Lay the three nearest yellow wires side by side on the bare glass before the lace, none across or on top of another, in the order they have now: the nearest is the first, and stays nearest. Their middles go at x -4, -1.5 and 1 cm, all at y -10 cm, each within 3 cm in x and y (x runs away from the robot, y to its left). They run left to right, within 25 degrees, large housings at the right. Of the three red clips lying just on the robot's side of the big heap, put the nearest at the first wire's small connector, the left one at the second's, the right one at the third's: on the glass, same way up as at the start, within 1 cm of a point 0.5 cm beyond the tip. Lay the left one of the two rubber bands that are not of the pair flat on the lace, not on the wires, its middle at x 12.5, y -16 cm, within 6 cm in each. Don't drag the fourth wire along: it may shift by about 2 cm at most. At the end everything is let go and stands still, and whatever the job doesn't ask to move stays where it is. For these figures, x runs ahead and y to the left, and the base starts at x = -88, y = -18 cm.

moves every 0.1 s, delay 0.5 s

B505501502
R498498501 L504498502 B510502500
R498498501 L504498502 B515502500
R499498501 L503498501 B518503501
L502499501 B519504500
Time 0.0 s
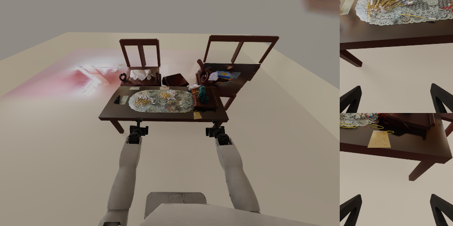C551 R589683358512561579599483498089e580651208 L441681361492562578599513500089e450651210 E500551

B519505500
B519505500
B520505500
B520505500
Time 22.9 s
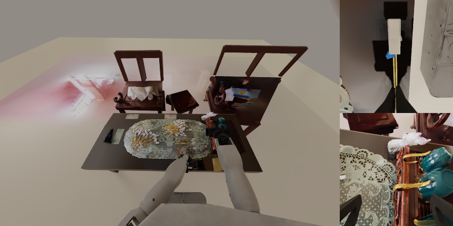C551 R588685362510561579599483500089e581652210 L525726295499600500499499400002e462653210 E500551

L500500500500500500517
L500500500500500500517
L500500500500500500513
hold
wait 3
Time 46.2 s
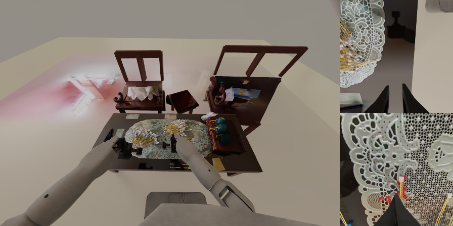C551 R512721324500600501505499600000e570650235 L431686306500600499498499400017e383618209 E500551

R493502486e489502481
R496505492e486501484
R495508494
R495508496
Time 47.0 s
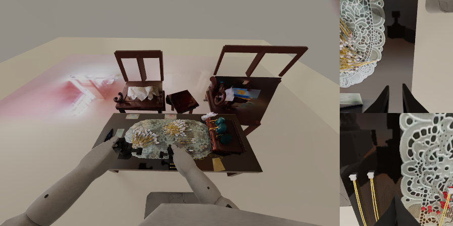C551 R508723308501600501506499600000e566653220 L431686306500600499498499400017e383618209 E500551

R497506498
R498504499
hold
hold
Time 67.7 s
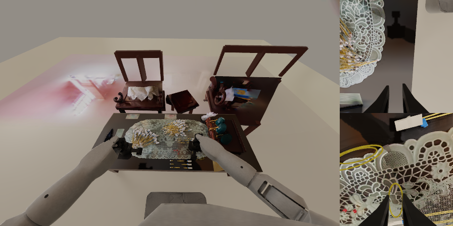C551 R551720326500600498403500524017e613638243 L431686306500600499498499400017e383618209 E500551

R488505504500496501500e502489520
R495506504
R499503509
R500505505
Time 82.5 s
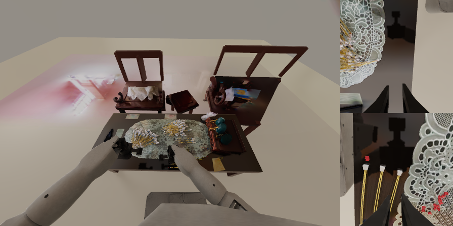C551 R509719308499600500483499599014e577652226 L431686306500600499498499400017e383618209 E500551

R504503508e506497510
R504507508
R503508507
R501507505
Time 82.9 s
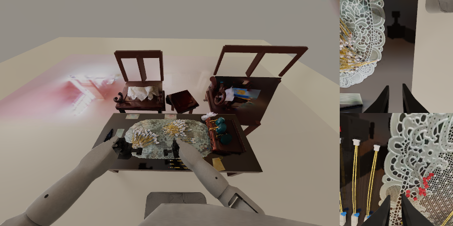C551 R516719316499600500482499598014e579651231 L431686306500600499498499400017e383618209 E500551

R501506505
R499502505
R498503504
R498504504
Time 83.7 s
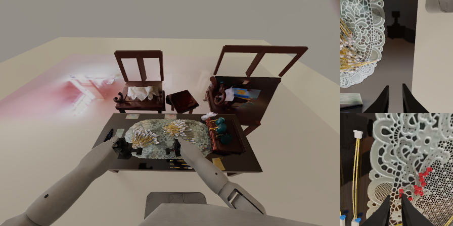C551 R519724320500600500482500598014e580650234 L431686306500600499498499400017e383618209 E500551

R499498502
R499499502
hold
hold
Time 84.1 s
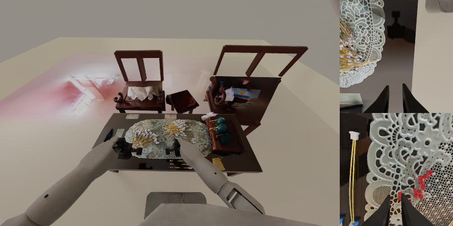C551 R519725320500600500482499598014e579650235 L431686306500600499498499400017e383618209 E500551

hold
hold
R499503500
R498505501
R498504501
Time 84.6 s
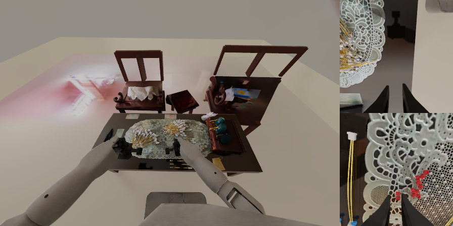C551 R519725321500600501482499598014e579650235 L431686306500600499498499400017e383618209 E500551

R498503501
R498504501
R499504500
R500503500
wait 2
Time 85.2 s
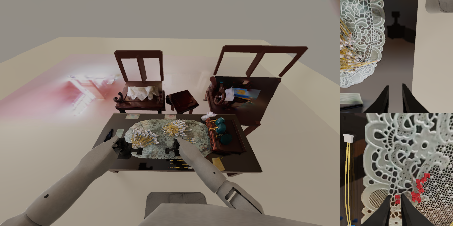C551 R518727321500600501483499598014e578650235 L431686306500600499498499400017e383618209 E500551

hold
hold
R500500500500500500491
R499500500500500500491
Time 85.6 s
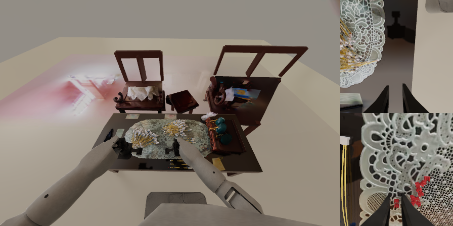C551 R518728321500600501483499598014e578650235 L431686306500600499498499400017e383618209 E500551

hold
hold
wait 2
R501496499
R502491499
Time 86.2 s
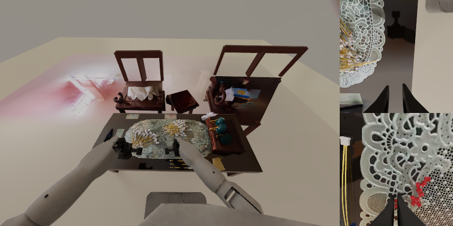C551 R518728321500600501483499598004e578650235 L431686306500600499498499400017e383618209 E500551

R496483494
R488477488
R492486491
R498497494
R502502496
R503502496
R503502497
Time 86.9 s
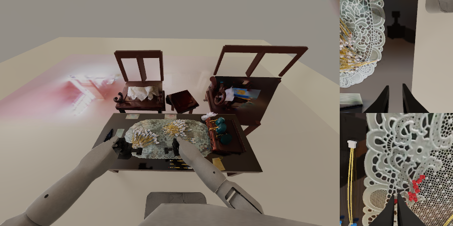C551 R517725321499600501482499598004e578650235 L431686306500600499498499400017e383618209 E500551

R502501497
hold
hold
hold
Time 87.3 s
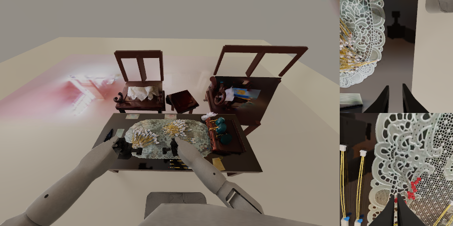C551 R513720320498600502481498598004e578650235 L431686306500600499498499400017e383618209 E500551

hold
R492500492
R485500484
R477500475
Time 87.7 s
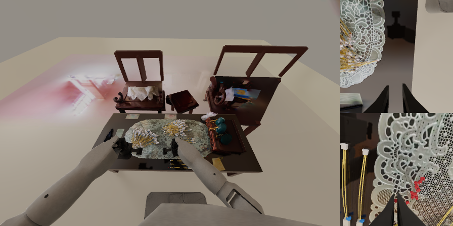C551 R514720319499600501482498598004e578650234 L431686306500600499498499400017e383618209 E500551

R472500470
R476498478
R480499482
R485500486
R485500487
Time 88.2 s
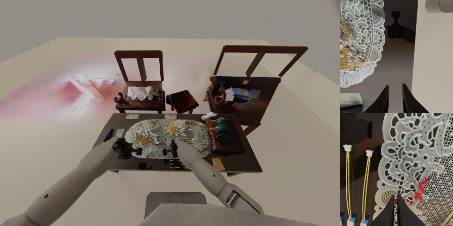C551 R513721316500600502483499599004e578650233 L431686306500600499498499400017e383618209 E500551

R487501488500501500500
R489503490
R492505494
R496506496
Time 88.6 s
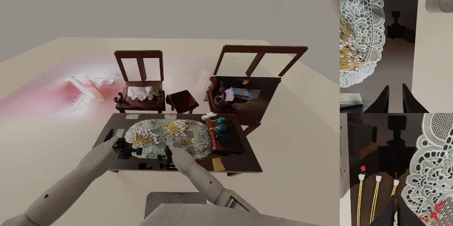C551 R504721307500600501482499598004e575651228 L431686306500600499498499400017e383618209 E500551

R496506496e492501491
R496506496e491501490
R495506495
R496506496
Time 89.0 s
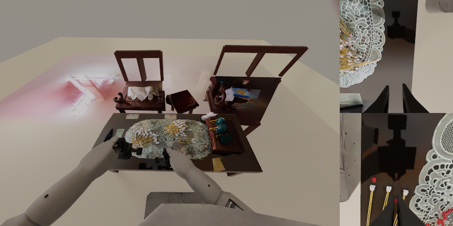C551 R501722302500600501483499599004e573652225 L431686306500600499498499400017e383618209 E500551

R498504499
R497501500
R497499500
R497499500
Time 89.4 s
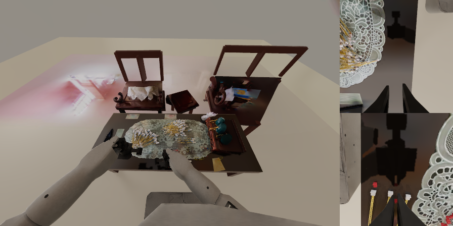C551 R500724301500600501484499599004e571652223 L431686306500600499498499400017e383618209 E500551

R497499500
R497499500
R498499501
hold
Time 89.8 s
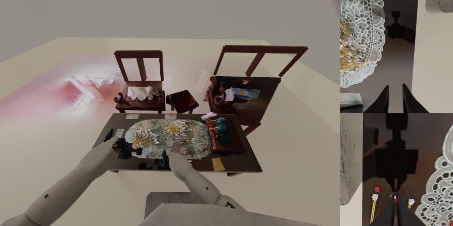C551 R500726301500600501484499599004e571652222 L431686306500600499498499400017e383618209 E500551

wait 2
R498502500
R496504499
R496505498
R497505498
R499506499
R500504499
R500502499e496500495
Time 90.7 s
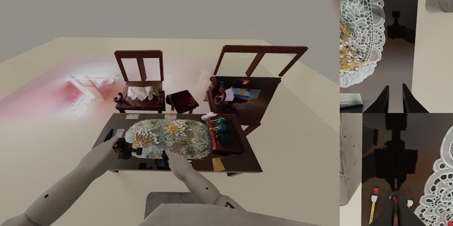C551 R499726301500600501484499599004e570652222 L431686306500600499498499400017e383618209 E500551

Re496500495
R499501497
R501501498
R501501498
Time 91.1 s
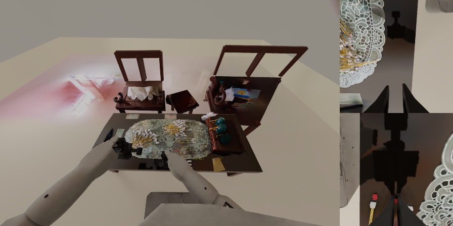C551 R498728301500600502484498599004e569652222 L431686306500600499498499400017e383618209 E500551

hold
hold
hold
hold
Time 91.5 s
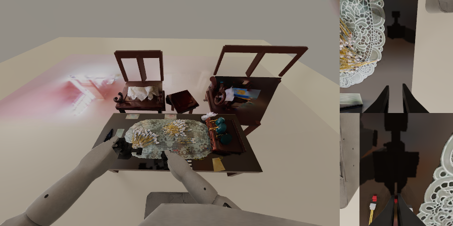C551 R498728301499600502484498599004e567652222 L431686306500600499498499400017e383618209 E500551

hold
R500500500500500500516
R501500500500500500516
R501500500500500500510
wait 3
R501497501
R501493502
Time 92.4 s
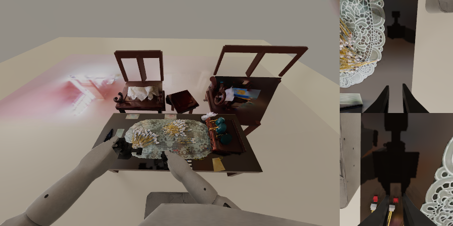C551 R498728301499600501484498599018e568652221 L431686306500600499498499400017e383618209 E500551

R503485503
R505477506
R516481515501498500495
R525487524501497500495
R525492524
R527494525501498500500
R526497523500496500500
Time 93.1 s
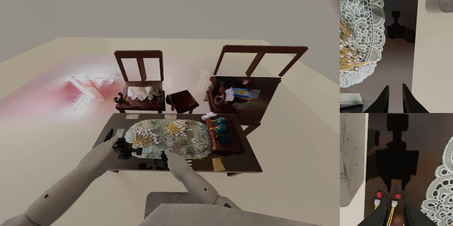C551 R498725300499600500483500599018e569652222 L431686306500600499498499400017e383618209 E500551

R525498522500497500500
R524497524500498500500
R522499522500498500500
R518500518
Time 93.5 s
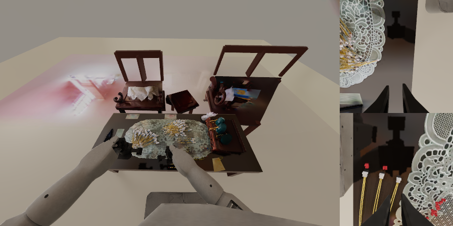C551 R506720307499600501480499598014e574652225 L431686306500600499498499400017e383618209 E500551

R514500514500499500500e513496513
R508499509e511497510
R506502509
R503506507
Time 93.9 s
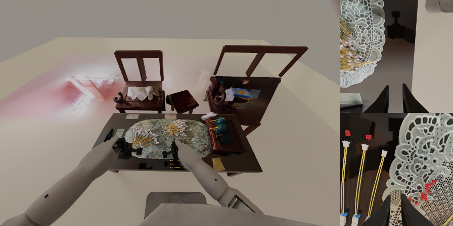C551 R515719315499600501476499597014e579651230 L431686306500600499498499400017e383618209 E500551

R501508505
R499506505
R498505506
R499502505
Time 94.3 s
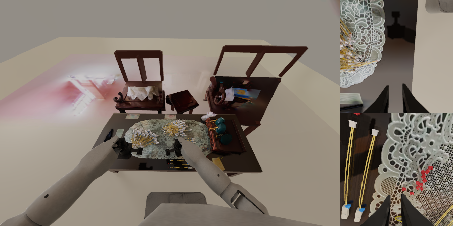C551 R520720319499600500474500597014e582650233 L431686306500600499498499400017e383618209 E500551

R499502504
R497504504
R497503503
R497499503
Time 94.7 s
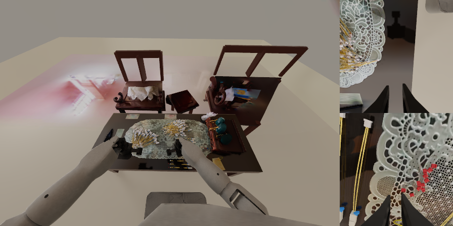C551 R521723320500600500474500597014e582650234 L431686306500600499498499400017e383618209 E500551

R498498503
R498498503
R499498503
R498498503
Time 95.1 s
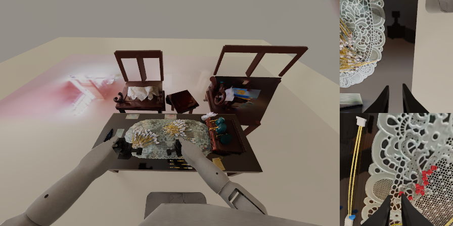C551 R522725320500600500474500597014e581650234 L431686306500600499498499400017e383618209 E500551

R499498502
hold
hold
hold
R500503501
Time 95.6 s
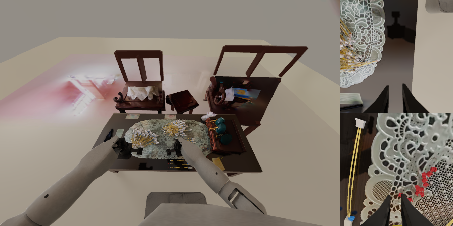C551 R521725321500600500474500597014e581650235 L431686306500600499498499400017e383618209 E500551

R499506502
R499505501
R498503500
R499504501
R499504501
R500503500
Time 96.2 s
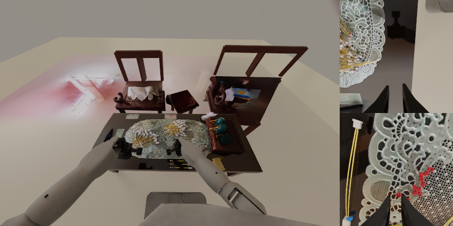C551 R521726321499600500474499597014e581650235 L431686306500600499498499400017e383618209 E500551

hold
hold
hold
hold
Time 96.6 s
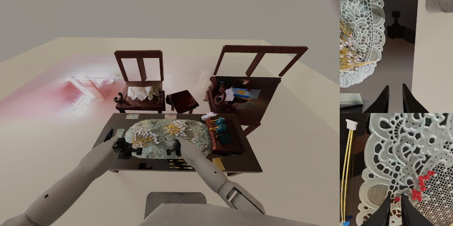C551 R521727322499600500474500597014e580650235 L431686306500600499498499400017e383618209 E500551

R500500500500500500491
R499500500500500500491
hold
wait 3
R502496500
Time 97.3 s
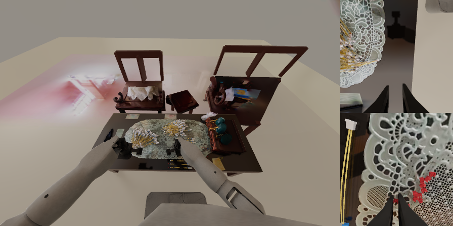C551 R521728322499600500474500597005e579650235 L431686306500600499498499400017e383618209 E500551

R503491499
R495483495
R486477491
R490485494
R496496496
R500501497500500499507
R501502497
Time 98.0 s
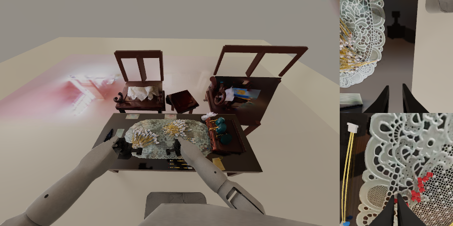C551 R520726322499600500474500597004e579650235 L431686306500600499498499400017e383618209 E500551

R501501498
R500501498
hold
hold
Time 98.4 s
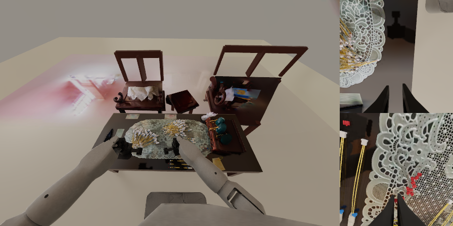C551 R516720321498600502474498596004e580650235 L431686306500600499498499400017e383618209 E500551

hold
hold
R488500492500502500500
R476499484500503500500
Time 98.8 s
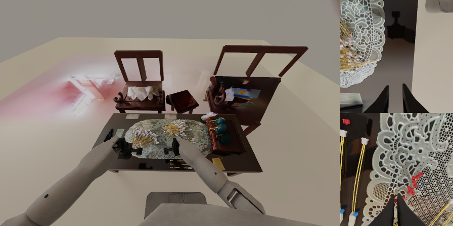C551 R516720321499600501474498597004e579650235 L431686306500600499498499400017e383618209 E500551

R468500478500504501500
R466500478499504502500
R473498484500504501500
R481498489500503501500
R489498495
R492502496
R494506496501501500500
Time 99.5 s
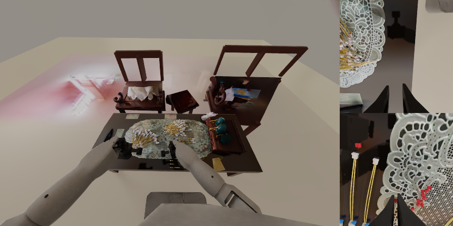C551 R511721316501600501479499598004e577651233 L431686306500600499498499400017e383618209 E500551

R495507496
R495506496
R494505496
R495504497
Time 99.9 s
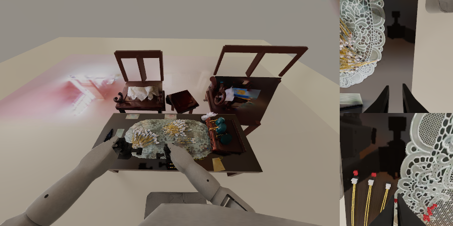C551 R502721310499600500482500598004e571651229 L431686306500600499498499400017e383618209 E500551

R497505498
R498506499
R499504499
hold
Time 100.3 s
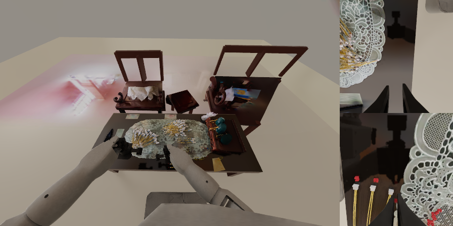C551 R501723308500600501483499599004e570652228 L431686306500600499498499400017e383618209 E500551

R499499501
R498499501
R498499502
R499499501
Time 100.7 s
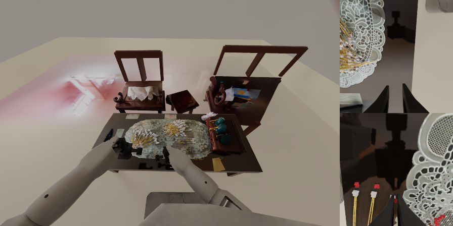C551 R500725307500600501484499599004e569652228 L431686306500600499498499400017e383618209 E500551

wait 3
R498502500
R496504500
R495504499
R497504499
R498504500
R500503500
hold
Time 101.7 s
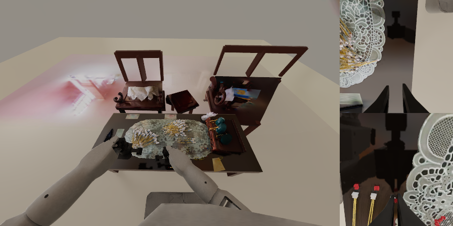C551 R500726307500600502484498599004e569652227 L431686306500600499498499400017e383618209 E500551

hold
hold
R499500500500501500516
R499500500500501500516
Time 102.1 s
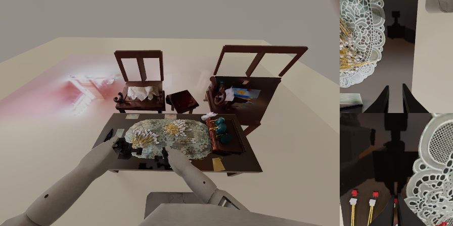C551 R499728307500600502484498599004e568652227 L431686306500600499498499400017e383618209 E500551

R500500500500500500510
hold
hold
hold
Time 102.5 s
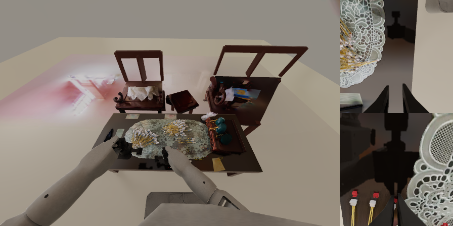C551 R499728307500600501484499599007e567652227 L431686306500600499498499400017e383618209 E500551

R501497500
R502493501
R503483502
R505473502
R517465505
R528460508
R535461511
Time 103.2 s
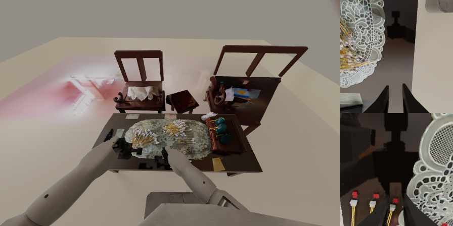C551 R499728307499600501484499599019e568652227 L431686306500600499498499400017e383618209 E500551

R538464513
R530473510
R522480506
R511489503
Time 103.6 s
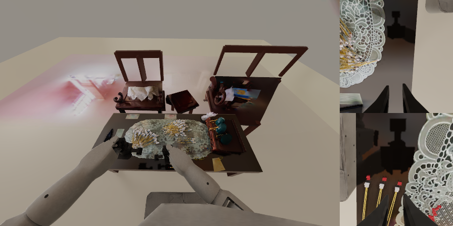C551 R501717306498600499483500599019e573652228 L431686306500600499498499400017e383618209 E500551

R503496501
hold
hold
hold
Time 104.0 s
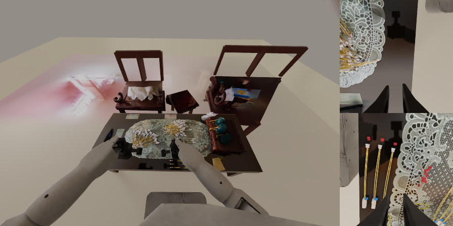C551 R513705310499600501485499599019e583651229 L431686306500600499498499400017e383618209 E500551

hold
hold
hold
hold
